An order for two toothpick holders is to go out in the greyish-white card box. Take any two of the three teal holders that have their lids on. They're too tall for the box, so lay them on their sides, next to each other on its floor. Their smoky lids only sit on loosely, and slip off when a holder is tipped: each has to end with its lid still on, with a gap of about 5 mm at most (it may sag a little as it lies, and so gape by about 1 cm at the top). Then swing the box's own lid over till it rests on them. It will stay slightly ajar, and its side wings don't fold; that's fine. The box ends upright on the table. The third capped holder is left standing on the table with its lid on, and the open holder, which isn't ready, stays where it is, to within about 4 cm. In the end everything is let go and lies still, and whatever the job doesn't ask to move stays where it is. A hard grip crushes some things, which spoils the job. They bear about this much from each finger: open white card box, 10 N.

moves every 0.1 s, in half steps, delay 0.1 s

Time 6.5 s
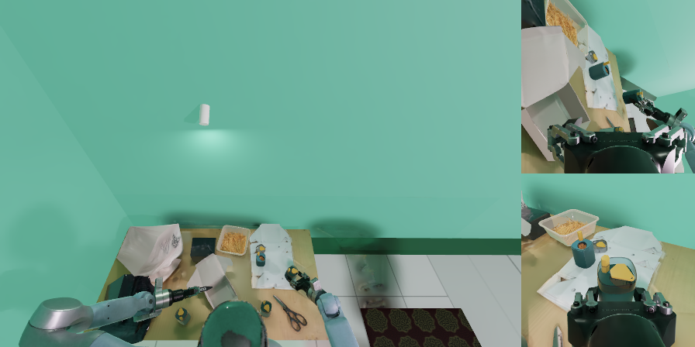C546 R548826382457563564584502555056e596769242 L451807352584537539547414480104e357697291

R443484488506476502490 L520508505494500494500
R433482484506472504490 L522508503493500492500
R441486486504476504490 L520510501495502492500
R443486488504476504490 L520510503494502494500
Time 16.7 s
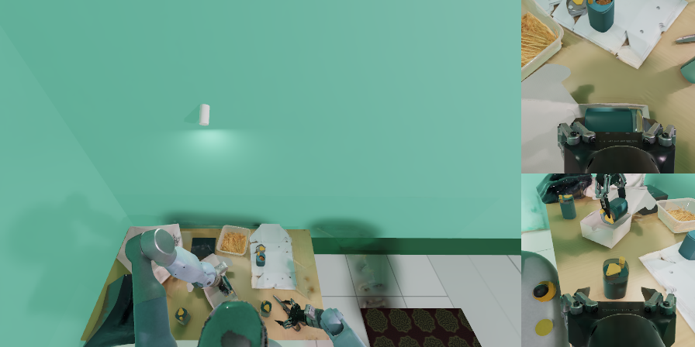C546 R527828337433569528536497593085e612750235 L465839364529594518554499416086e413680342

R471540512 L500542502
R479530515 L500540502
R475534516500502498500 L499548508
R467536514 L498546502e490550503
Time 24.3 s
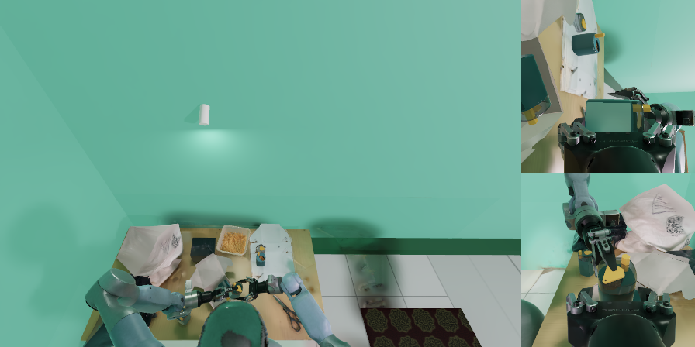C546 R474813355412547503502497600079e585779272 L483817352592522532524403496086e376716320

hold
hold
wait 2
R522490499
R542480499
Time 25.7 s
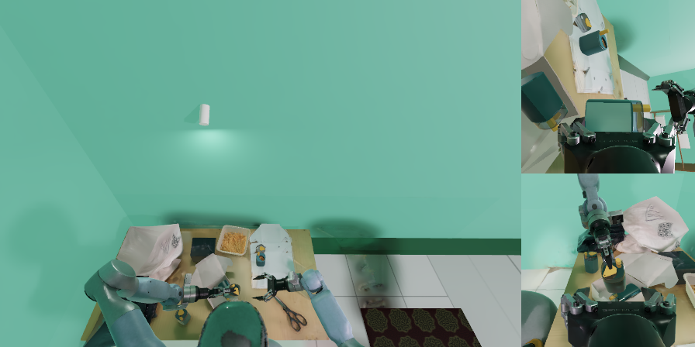C546 R498800354412547502501497600085e599770267 L477822351589539522543412481086e378705324

R530478502 L475508508518520529490
R510492503 L476510506518520529490
Re512488503 L474512504516520531490
Re514486505 L476510504516520531490
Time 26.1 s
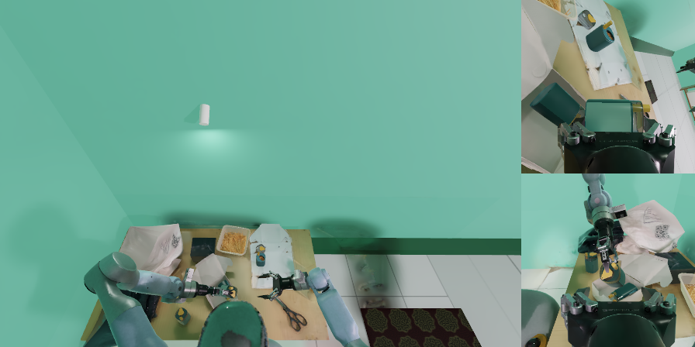C546 R502797354412547503502497600085e602767266 L471826352582555515557426464086e382696327

L476510504516522529490
L476510502516522529490e521460509
L474512504518520529490e522462507
L478510503516520529490
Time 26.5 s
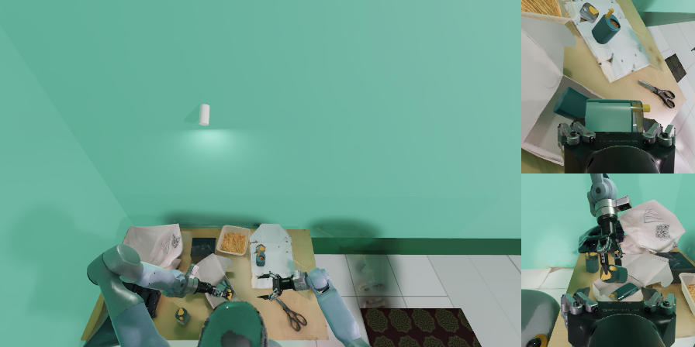C546 R502797354412547503501497600085e603766266 L465830352570571512564445447086e387687330

L478510501516520529490
Re512488505 L476510502516520531490
Re512488505 L474512500516520531490
L476510500516522529490
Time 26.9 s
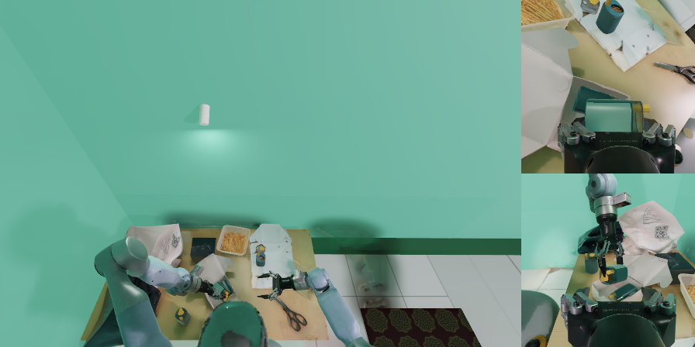C546 R502796354412547503502497600085e604765267 L459833353554583512566467432086e394681333

L486506499509512517490e520486507
L490504499507510514490e516492505
L486506503509512517490
L490506501509512517490
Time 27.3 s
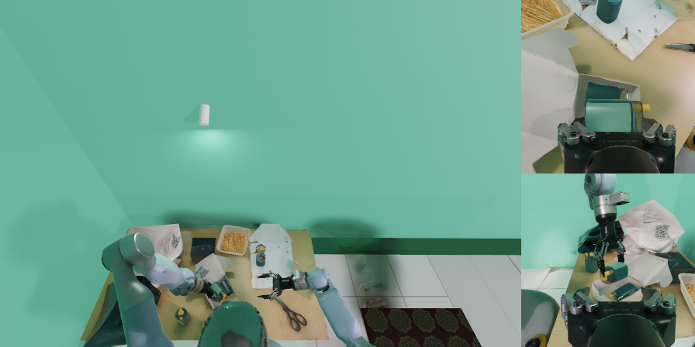C546 R502796354412547503501497600085e605765267 L455835354543589514562482424086e400677335

L490504499507508512490
L490504497505508510490
L490504499505508510490
L488504501505508512490
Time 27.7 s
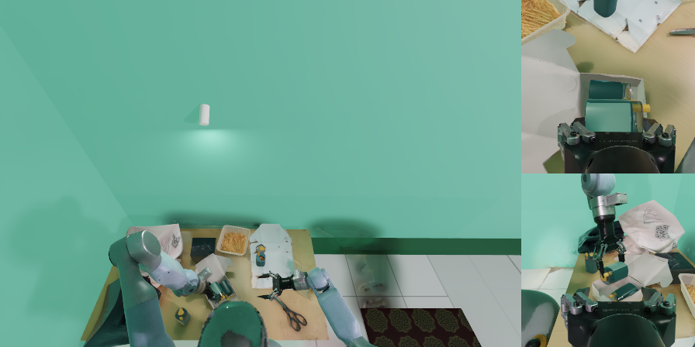C546 R502796354412547503502497600085e605765267 L453837354536592516559491419086e405676337

L488504501505508512490
Re508492503 L492502501505506510490
Re508492503 L496502500504504504490
Le494502498
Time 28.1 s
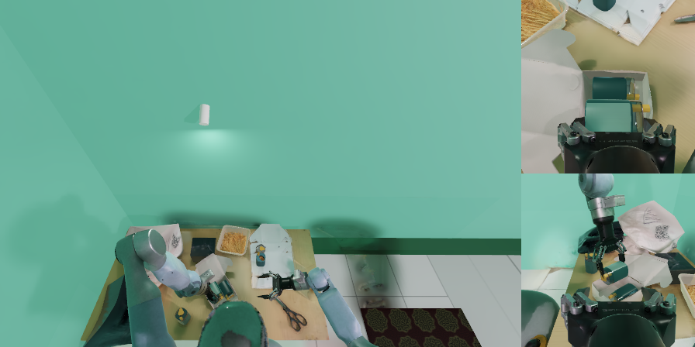C546 R502796354412547503502497600085e605764267 L451838354530594518555498417086e409675339

hold
hold
hold
hold
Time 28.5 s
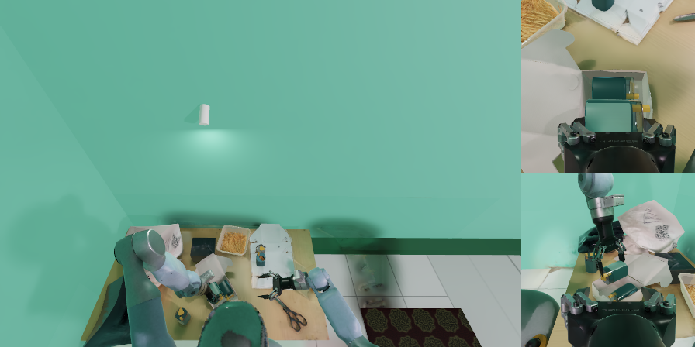C546 R502796354412547503502497600085e606764267 L450838354530594518555499416086e408676339

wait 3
L500522500
L498544500
L498566498
L498574500500502502490
L500548500e490550507
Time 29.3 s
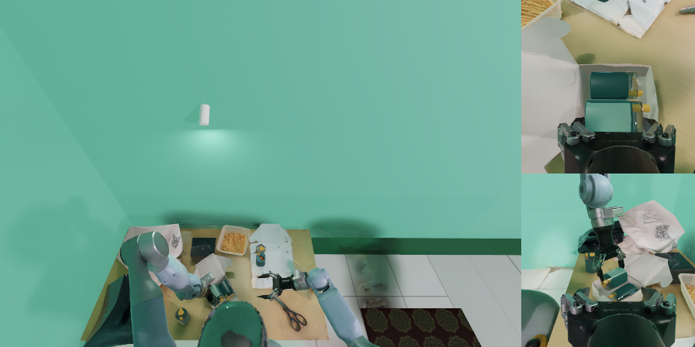C546 R502796354412547503502497600085e606764267 L450847354530594518555499416086e409684341

L502530502e484534499
L500526504
L500528500
L500522502
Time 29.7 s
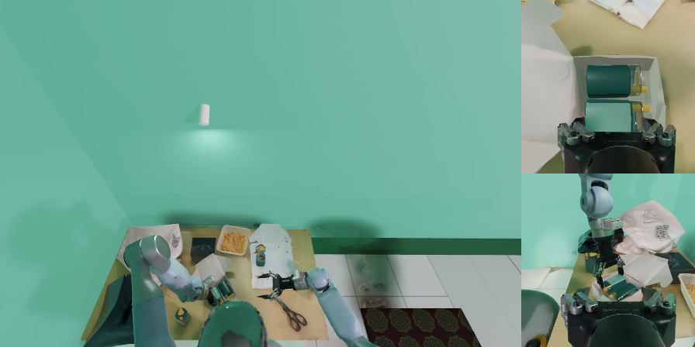C546 R502796354412547503502497600085e606764267 L450854354529594518554499416086e408691342

L502512504500502498514
L500500500500500500514
L500500500500500500513
L502496500
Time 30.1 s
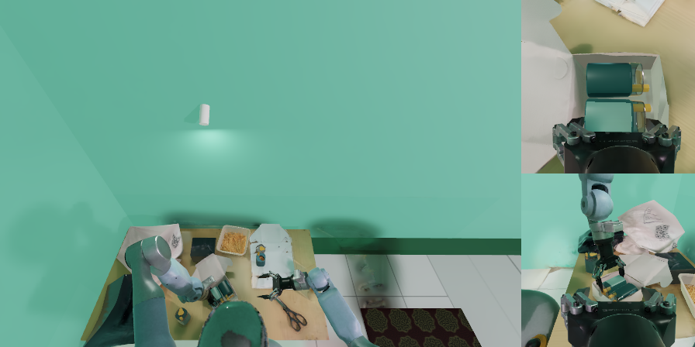C546 R502796354412547503502497600085e606764267 L450855354530594518554499416097e408693342

hold
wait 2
L500478502
L500458500
L500438498
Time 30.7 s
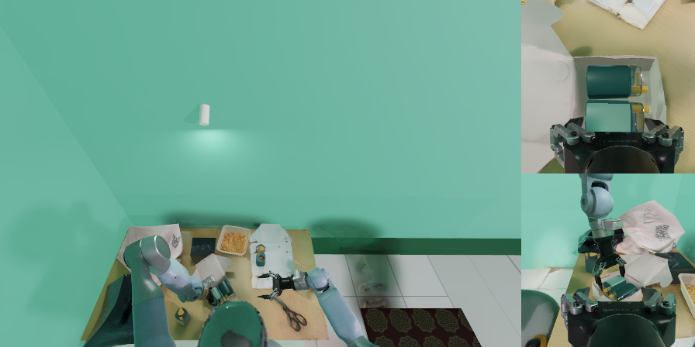C546 R502796354412547503502497600085e606764267 L450852354530594518554499416099e407690342

L500430494
L502432496
L500442496e474452472
L500468496e477476481
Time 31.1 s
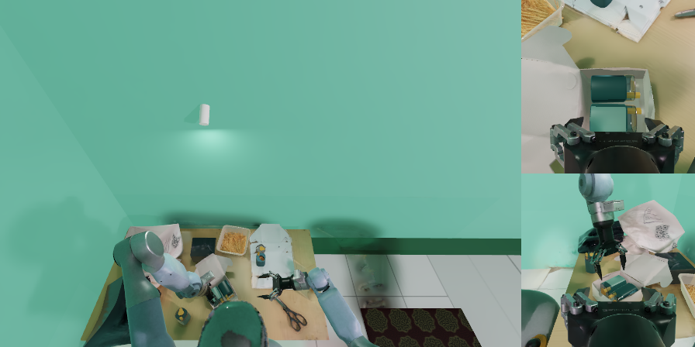C546 R502796354412547503502497600085e606764267 L450839354530594518554499416099e405679338

L502488498
L502498496
hold
hold
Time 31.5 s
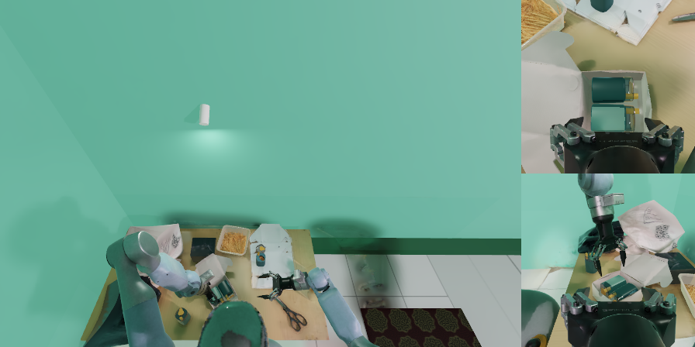C546 R502796354412547503502497600085e606764267 L450837354530594518554499416099e403676336

hold
hold
hold
L483490515505496488460
L466480532510492477460
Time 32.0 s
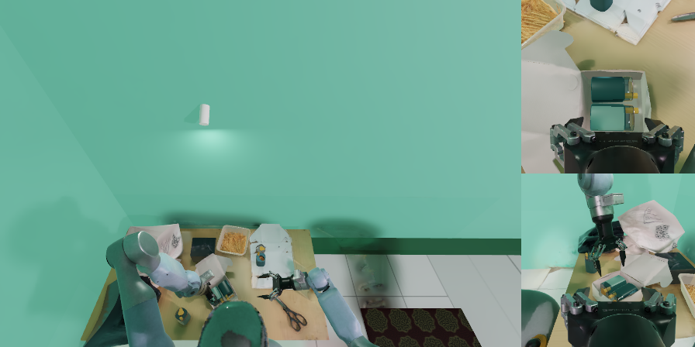C546 R502796354412547503502497600085e606764267 L451836354532593518554498416095e401676335

L441476544514488473460
L441472548516488471460
L456482535511490481460
L456482535511490483460
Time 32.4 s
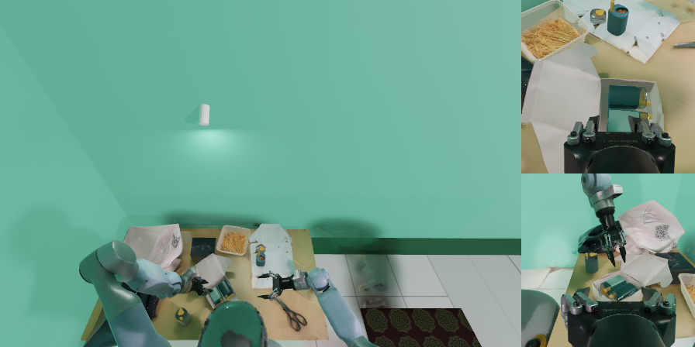C546 R502796354412547503502497600085e606764267 L443831361547583528558494419041e386677326

L455474541514490473466
L452484535509490481479e441526450
L448494535509490483493e449534455
L449490541512492475500
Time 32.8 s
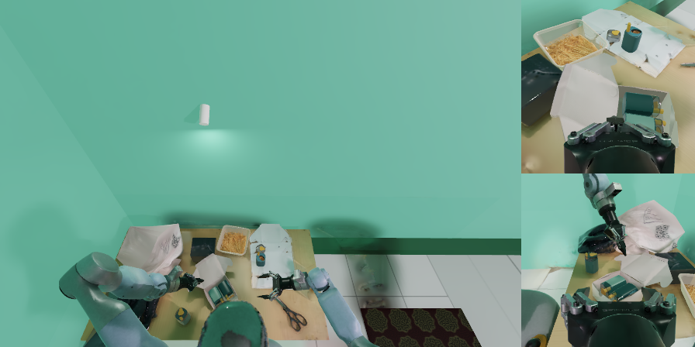C546 R502796354412547503502497600085e606764267 L436827368558573537562491422000e376682318

L439500538509492481500
L437510538507492484500
L439512538509492481500
L434518532507492484500e468566468
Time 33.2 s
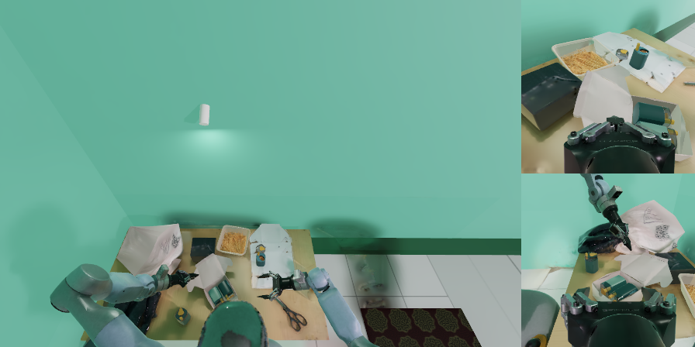C546 R502796354412547503502497600085e606764267 L427826375567560544563485424000e369690312

L434526530505494484500e476572472
L435526538507494482500
L438528534507494488500
L470534530504496494500
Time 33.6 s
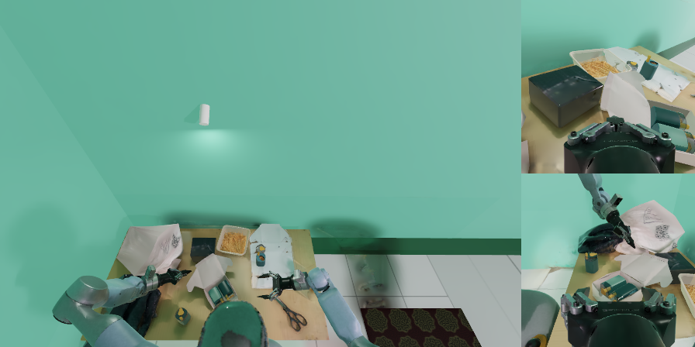C546 R502796354412547503502497600085e606764267 L416829381572549549564480425000e365704308

L504536536502498494500e517558517
L528538534e521550521
L530536532
L538530529
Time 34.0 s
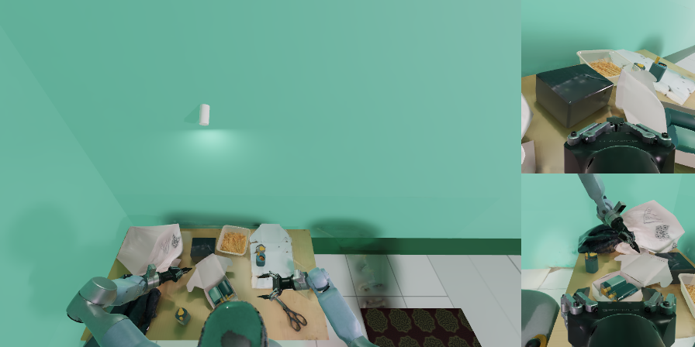C546 R502796354412547503502497600085e606764267 L417835388573546550564479426000e368713311

L538526527
L528496508
L516466493
L513446483502500500500
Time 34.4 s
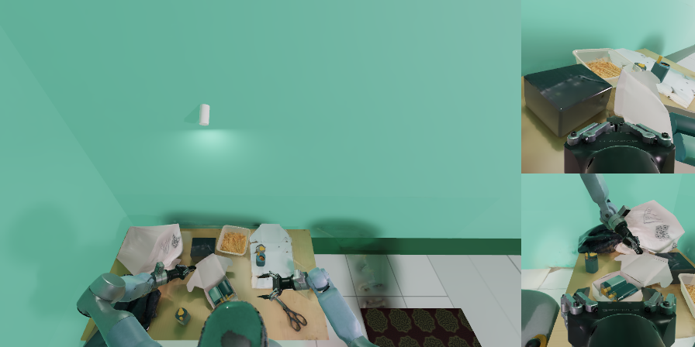C546 R502796354412547503502497600085e606764267 L424837391573546550564479426000e371715315

L519444479504502502500
L532436462506504502500
L541428451508506505500e456446433
L548438445508506505500e458458429
